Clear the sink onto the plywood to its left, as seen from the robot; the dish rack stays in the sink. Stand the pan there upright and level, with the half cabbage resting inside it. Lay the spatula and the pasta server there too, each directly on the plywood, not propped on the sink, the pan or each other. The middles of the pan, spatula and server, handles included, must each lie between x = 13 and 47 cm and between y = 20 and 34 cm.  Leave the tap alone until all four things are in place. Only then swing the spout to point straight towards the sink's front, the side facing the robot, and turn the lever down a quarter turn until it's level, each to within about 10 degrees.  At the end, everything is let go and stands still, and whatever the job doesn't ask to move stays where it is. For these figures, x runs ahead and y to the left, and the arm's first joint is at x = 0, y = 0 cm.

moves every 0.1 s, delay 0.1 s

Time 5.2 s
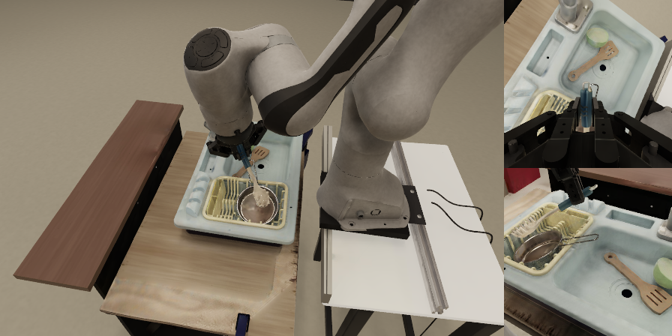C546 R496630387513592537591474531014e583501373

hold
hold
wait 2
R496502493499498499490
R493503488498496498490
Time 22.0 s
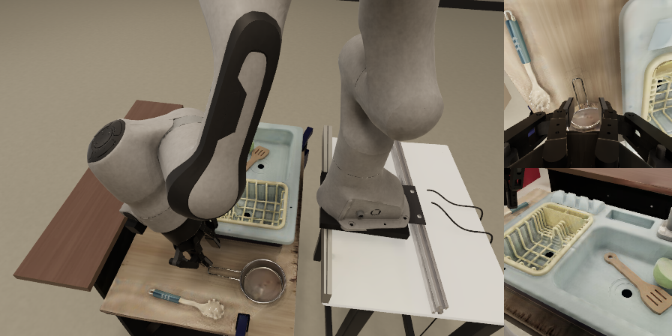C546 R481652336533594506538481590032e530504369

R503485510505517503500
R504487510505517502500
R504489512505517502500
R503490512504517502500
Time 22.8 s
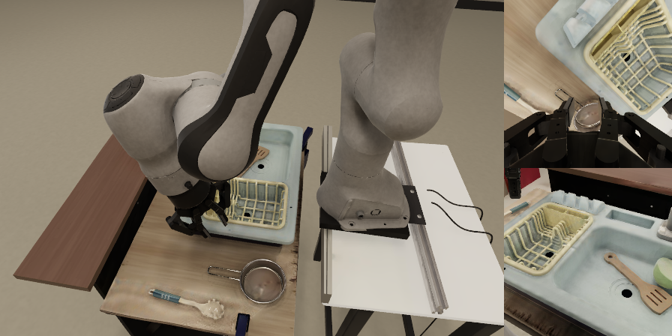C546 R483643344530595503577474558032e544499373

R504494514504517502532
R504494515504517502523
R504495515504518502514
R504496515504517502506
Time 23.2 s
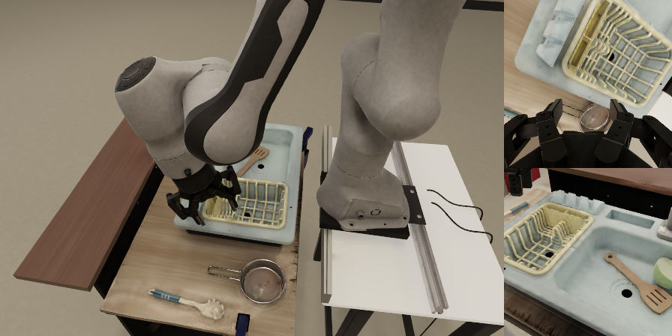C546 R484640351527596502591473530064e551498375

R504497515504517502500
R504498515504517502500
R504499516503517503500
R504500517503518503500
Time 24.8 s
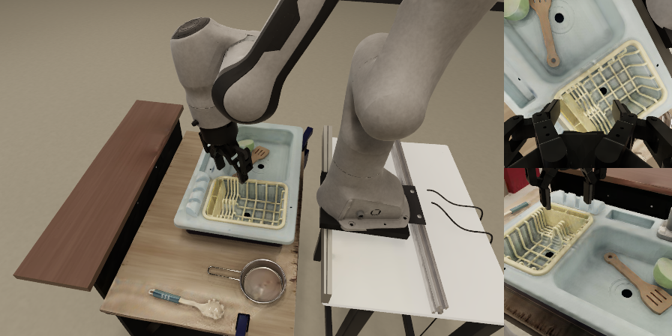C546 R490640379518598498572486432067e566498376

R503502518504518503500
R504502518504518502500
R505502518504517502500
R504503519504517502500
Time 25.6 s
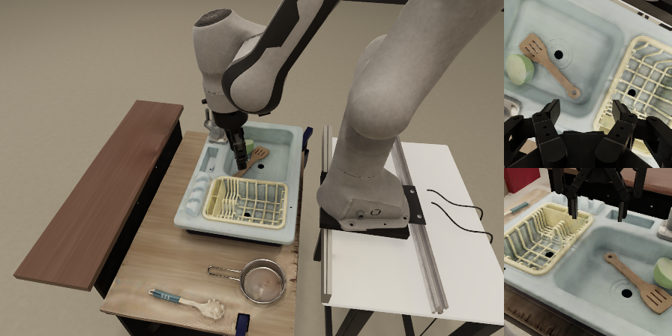C546 R493641395512599500523497403067e568498373

R504504519503518502500
R504505519503518501500
R504506518502517501500
R503506519502517501500
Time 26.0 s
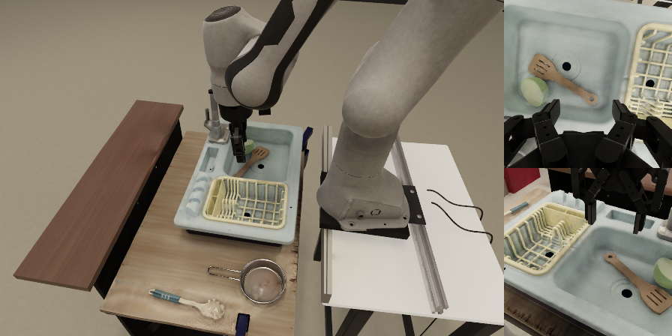C546 R495642402510599500499501400067e567498372

R503506519502518501500
R504506519502518501500
R503506519502517502500
R503506518502516502500
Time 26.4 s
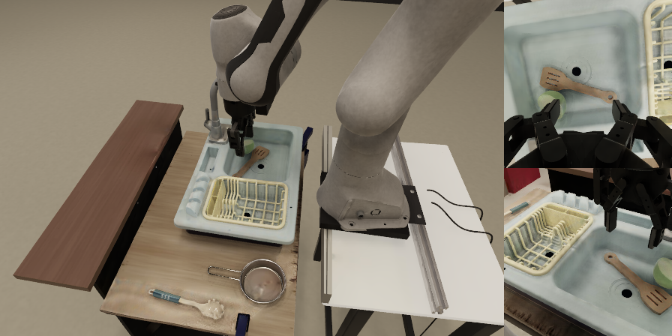C546 R497645411508600500468503405067e562497374

R502504511501510502500
R502504509501508502500
R501504509501509502500
R503505510501509501500
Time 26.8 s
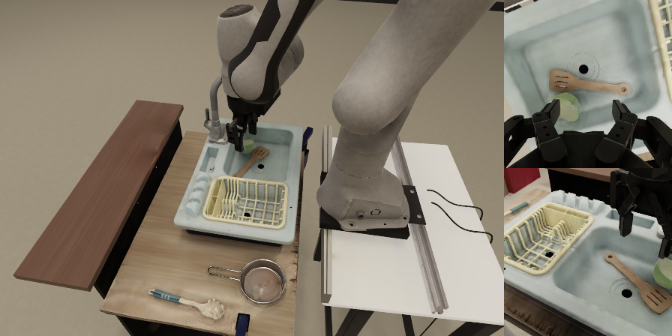C546 R498646416506600501453503412067e560497375

R501504508501507501500
R500501505501503501500
R500502504501504501500
R501503505501506501500
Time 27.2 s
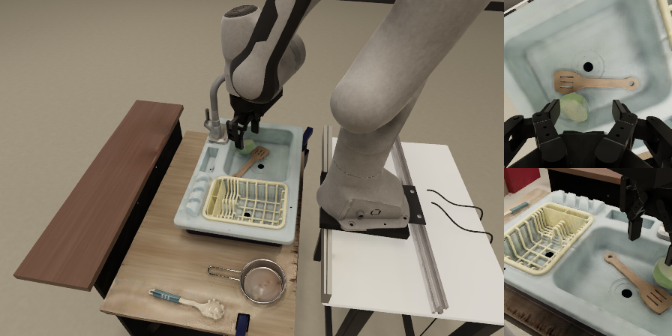C546 R498647419505600501446503416067e558497377

R502504507501506501500
R502503507501505501500
R501502504500503501500
hold
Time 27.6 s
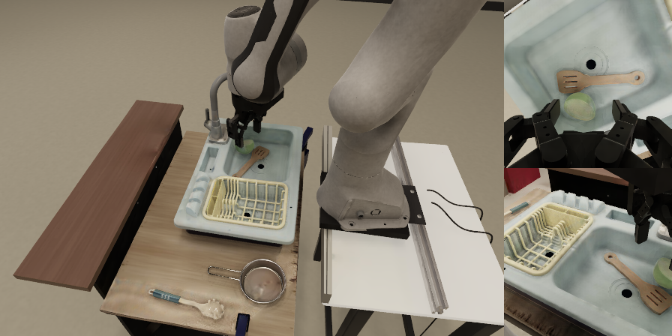C546 R499648422503600502438503421067e556497378

hold
hold
hold
hold
hold
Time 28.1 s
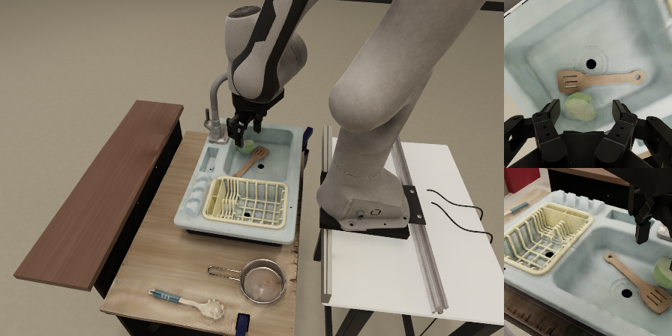C546 R499649422503600501438503422067e556497378

R500505500
R501509500500501500500
R502516503
R501516506502501501500
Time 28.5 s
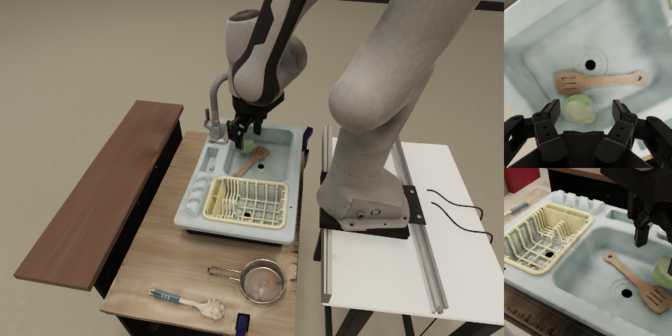C546 R499651422503600501438503422067e553498381

R500513506
R499510505502500502500
R499507505
R499507505501500502500
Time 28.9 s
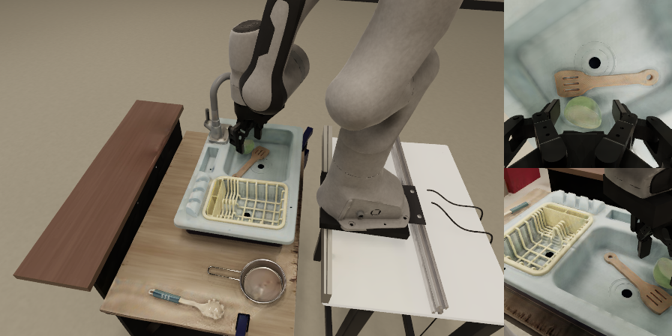C546 R499656424501600503437503422067e547499388

R499506504
R499504504501500501500
R500505502
R499506501501500501500
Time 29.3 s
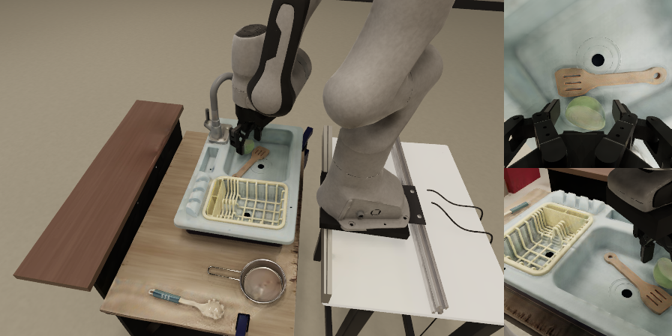C546 R499659425499600504437503422067e545500393

R499505501
R500502502
hold
R500499500501500500460
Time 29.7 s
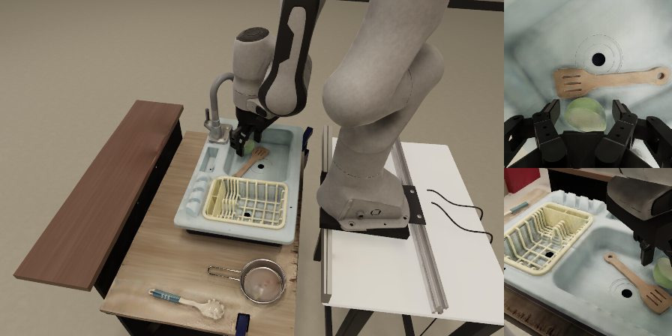C546 R499660425498600504437502423067e544501397

R500499500501500500460
R500499501501500500460
R500499501500500500460
R501500500500500500460
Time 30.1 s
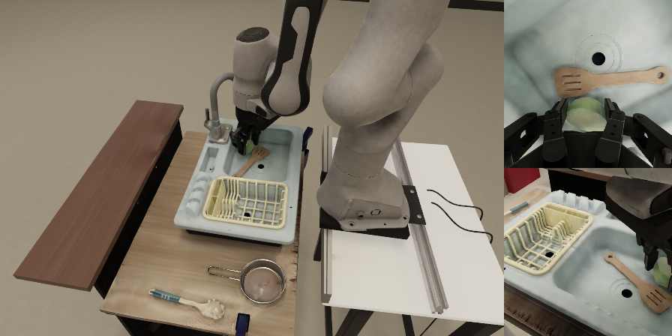C546 R499660426498600505437503423046e544501397

R500501499500500500460
R500501499500500500460
R500500500
hold
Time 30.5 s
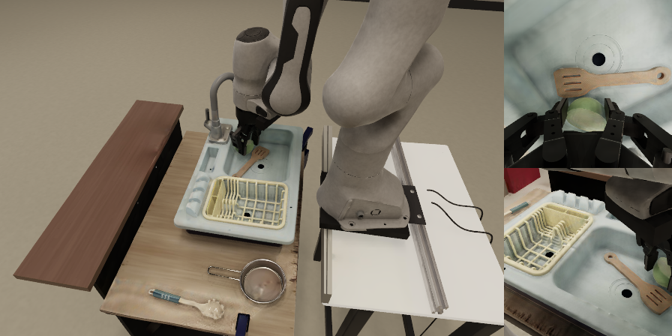C546 R499660425498600505437503423046e544501397

hold
hold
hold
R501496497499500498490
R502491494498500497490
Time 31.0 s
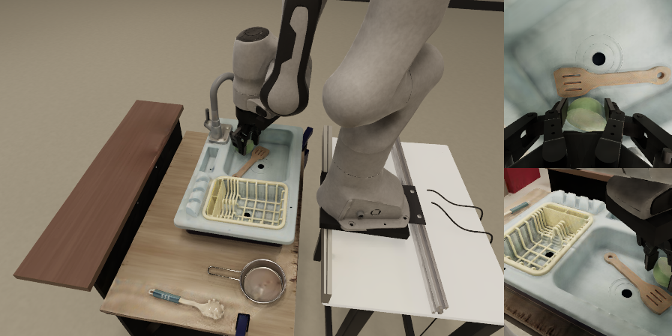C546 R499660426498600505437503423046e544501397

R503476491497500496490
R503465491497500496490
R501459496
R500461503500500500490
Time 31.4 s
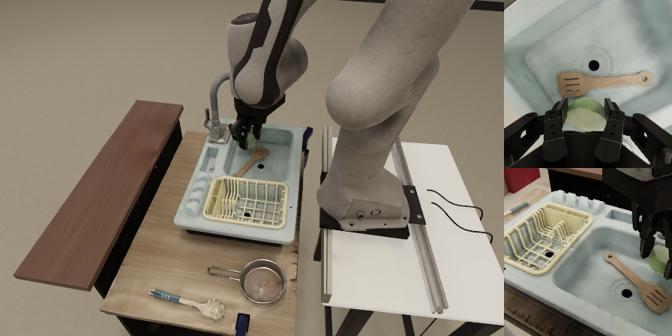C546 R500652423503600501437503422046e551498382

R500474505
R500484502
R499494500
R499497500
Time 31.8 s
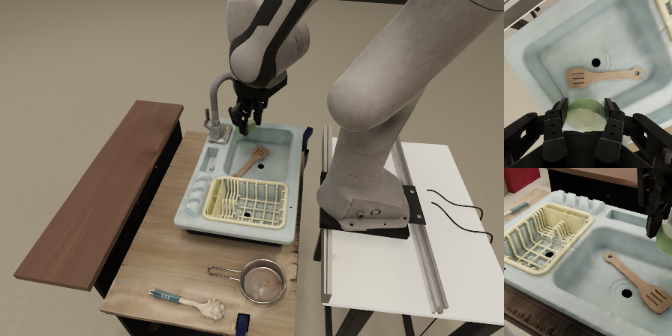C546 R500640424503600502437504422046e564498369

hold
hold
R498498493500497500490
R497497486499493499490
R496496474498489498490
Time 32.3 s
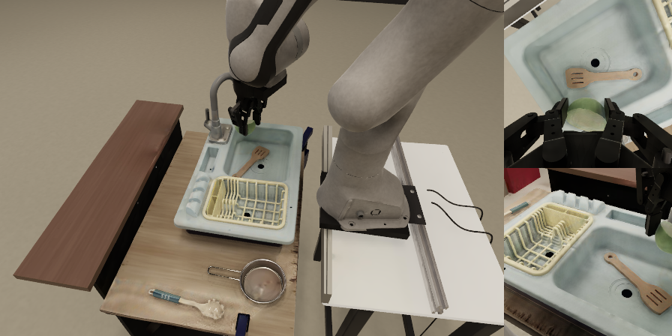C546 R500640422504600501440503420046e565498368

R495495469498486497490
R494495466498484497490
R494495467498484497490
R494495468498485497490
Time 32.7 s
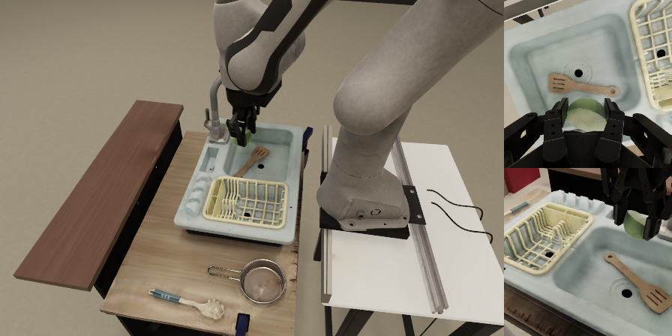C546 R498638411508600500456504410046e570499366

R494495468499485498490
R496496467499484498490
R498497466499484498490
R500498466499485498490
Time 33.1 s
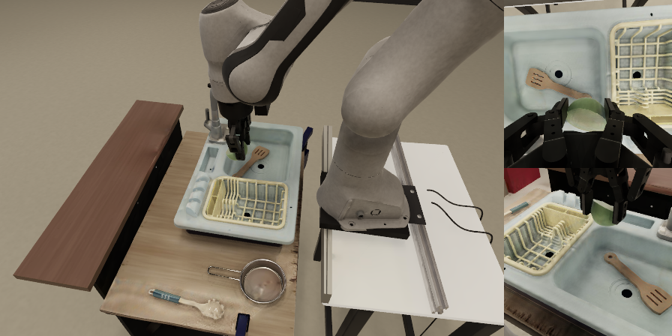C546 R496637397512599501480503402046e575500365

R500498467499484498490
R502499467499484498490
R502499467500485499490
R504500467500484499490
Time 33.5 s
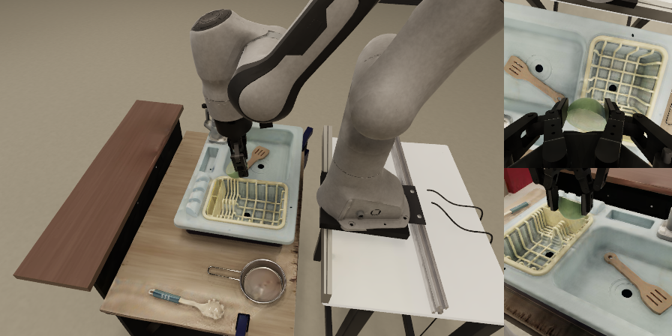C546 R496637382515599503507502400046e579501367

R506501467500484498490
R508503468499485498490
R507503467499485499490
R508503467499485499490
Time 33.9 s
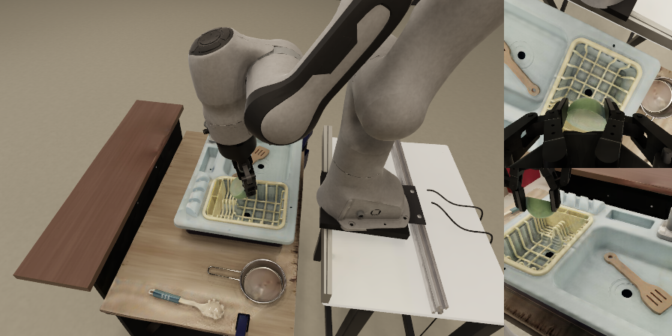C546 R499637368516598507531501405046e582501368

R509504467499484500490
R509505468499484500490e502500501
R508505468499485501490e501500500
R508507469498485501490
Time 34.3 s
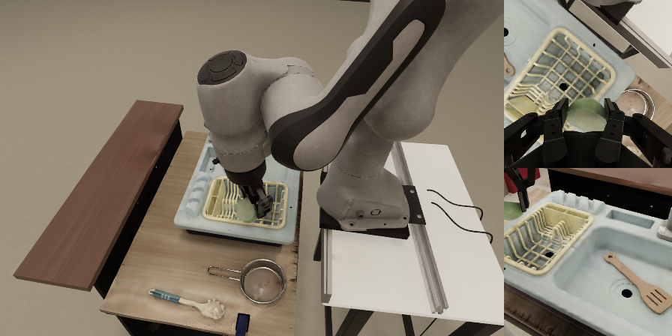C546 R503639354515598510554500416046e582501370

R508508468498484502490
R509512470498484502490
R509514470497484502490
R507519473496485502490
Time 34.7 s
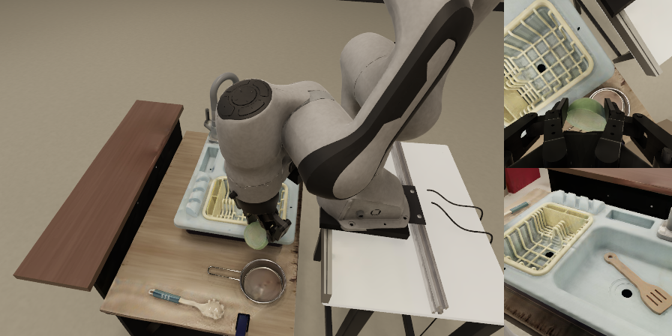C546 R507643342510599510573500431046e579500370

R505523476496486502490
R504527483497488502490
R502526490498491502490
R499520495498494502490
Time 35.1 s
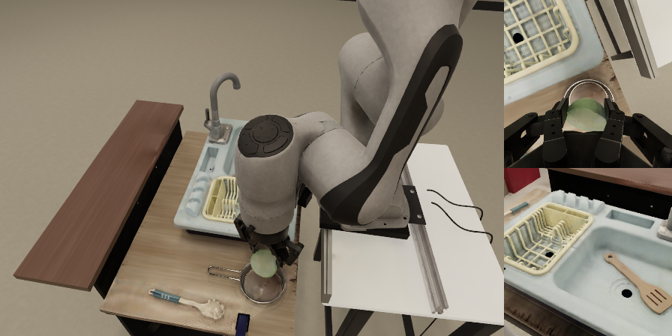C546 R510651333506600507584499446046e566498368

R498515497499497501490
R499513499499498501490
R499512499
R499511499499499501490
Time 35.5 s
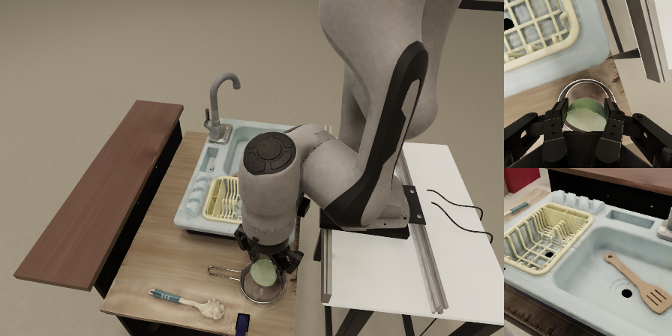C546 R510658332504600506587499451046e552499365

R499508499
R499506499500499501490
R498506499
R498506499
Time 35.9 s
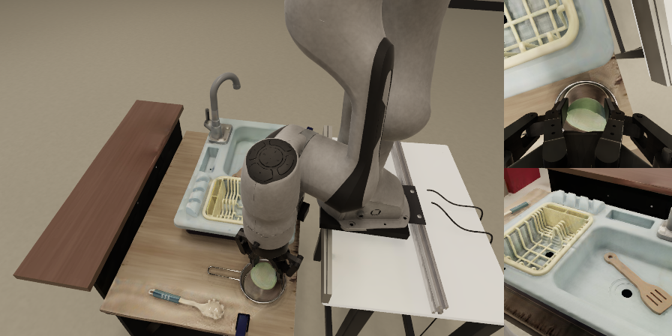C546 R510662332503600506588500453046e541501367

R500507498
R499504499499500500514
R499501498499500500511
R499500499500500500511
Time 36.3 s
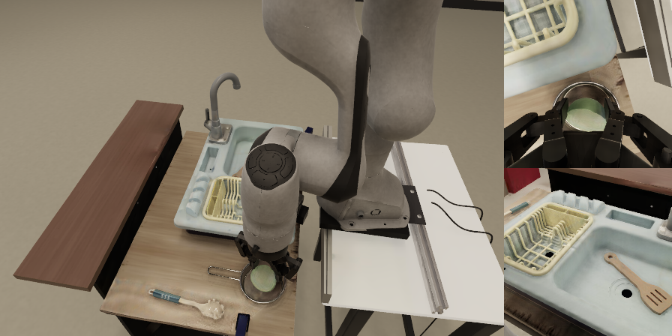C546 R510665332504600505588499453049e535502368

R500500499500500500506
hold
hold
hold
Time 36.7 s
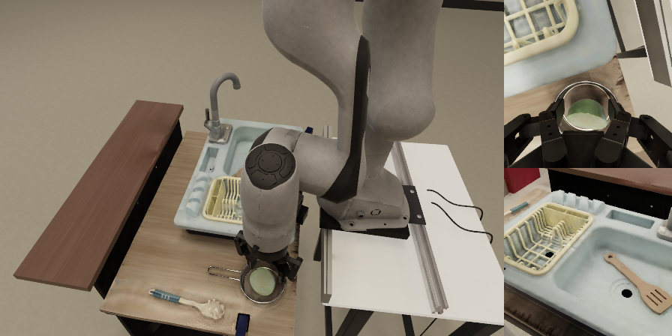C546 R509664332504600505588499453057e536502368

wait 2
R500492500
R499485500
R500467505502500499500
R502454507503500498500e612491496
R503445513502501494500e618498510
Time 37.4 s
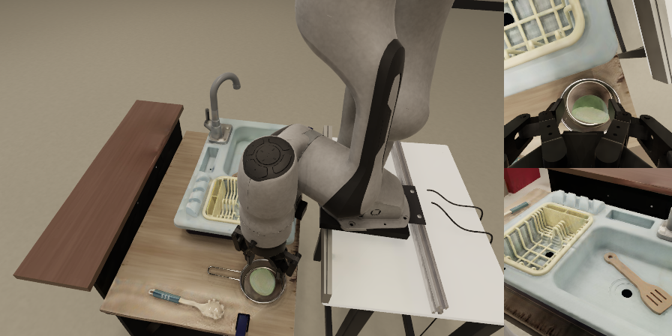C546 R508659333503600507588501453057e550500367

R505439517500501492500e615506521
R505452522498501491474e581510521
R501475529499502492474
R497497536500502492478
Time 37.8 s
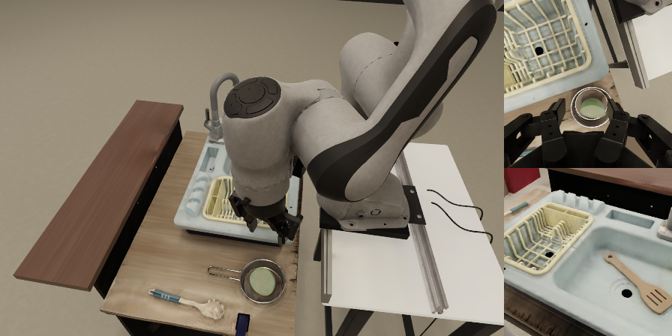C546 R509640341512599509587494451050e585502371

R495496534499501493487
R497495533499501494500
R498498534498502494500
R497502535497502494500
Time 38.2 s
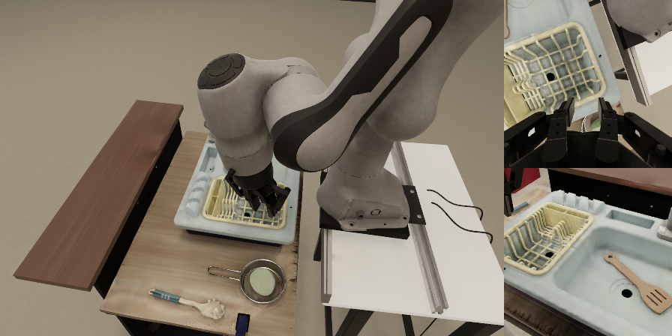C546 R508638355522597507584485448032e583501371

R497503534496501495500
R497503533495501497500
R497502533495502498500
R497503534494502499500
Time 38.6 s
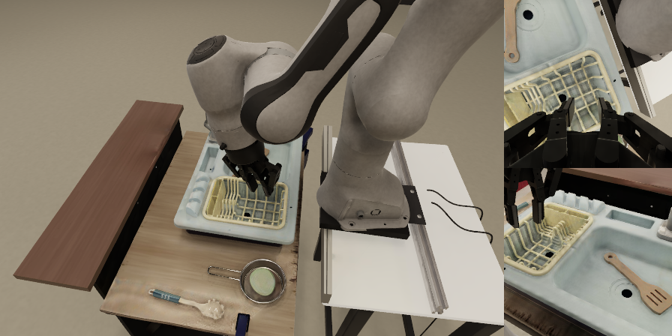C546 R506639369528596501582476447032e578500371

R497504533494501500500
R496504534494501502500
R497505533495502503500
R497507533495502504500
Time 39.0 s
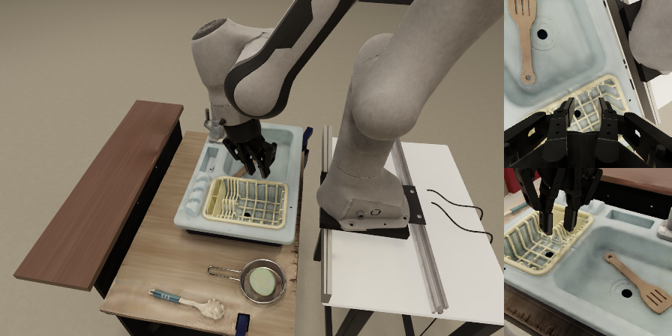C546 R505641383527596492580473447032e574499372

R498509533496501505500
R498510533497501506500
R498511532497501506500
R498513531498501507500
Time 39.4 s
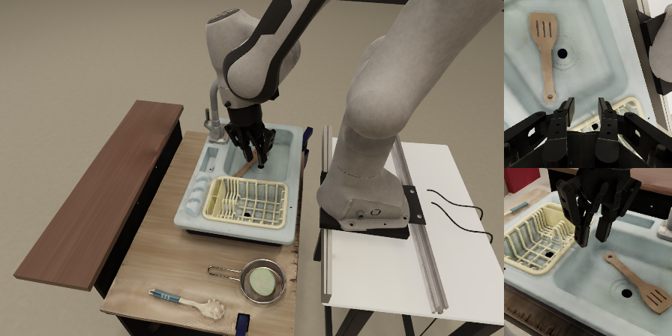C546 R504644397519597486581476446032e568498375

R497514529499501506500
R499509518500500504500
R499507513501500503500
R498506513501500504500
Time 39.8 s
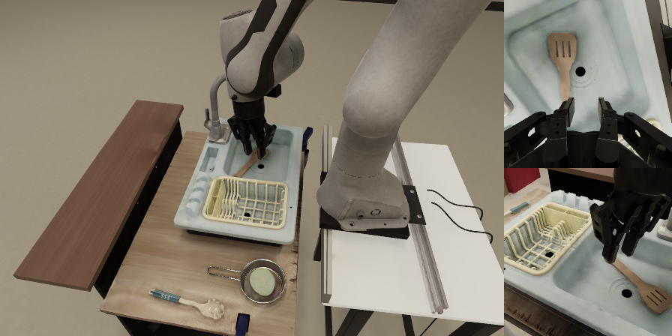C546 R503649407512598485582482445032e561497381

R500508515501500504500
R501508513500500503500
R499504508500500503500
R499503506500501503500
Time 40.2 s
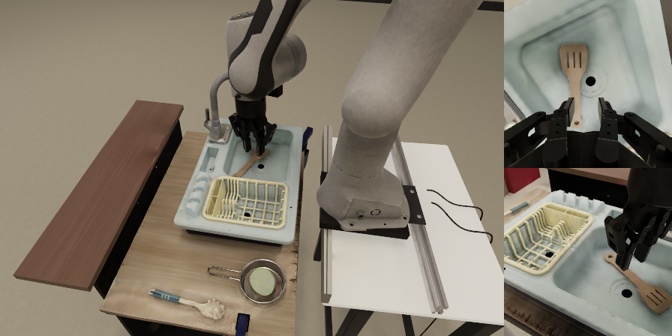C546 R502651412507599486582486445032e558497383

R499503506
R500504506501500502500
R499504506
R499503506501500502500
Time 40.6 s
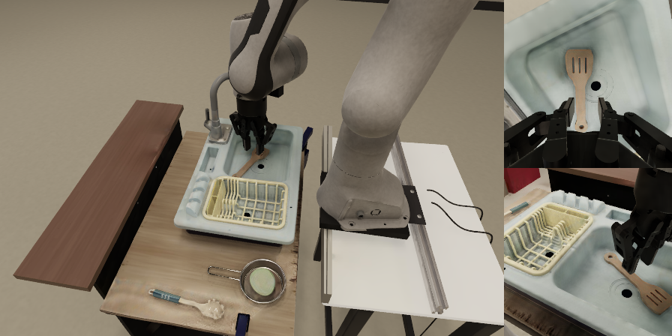C546 R502653415505599487582489444032e556497385

R500502503
hold
hold
hold
